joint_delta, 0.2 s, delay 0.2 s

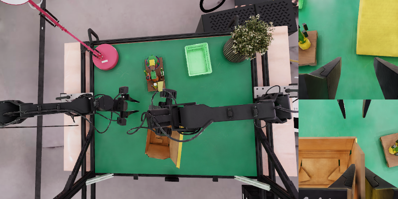R joints 5 120 116 -61 6 12, -20 40 185, 7 42 -90, 99 -15 1, 2. L joints 5 63 16 10 8 6, 1 156 98, -7 -81 -58, -100 8 0, 38. Camera 0 1 854, 4 12 -99, -2 -99 -12

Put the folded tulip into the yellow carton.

R502496483513503502498 L649468614299580586496
